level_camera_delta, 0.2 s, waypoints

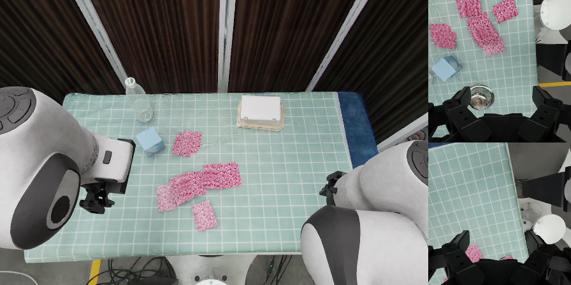R 245 594 84, 0 100 -1, -24 -1 -97, 80. L -221 563 146, 1 100 2, -10 2 -100, 85. Camera 892, 0 92 39, 100 0 0

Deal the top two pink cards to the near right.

R473520505500512500491
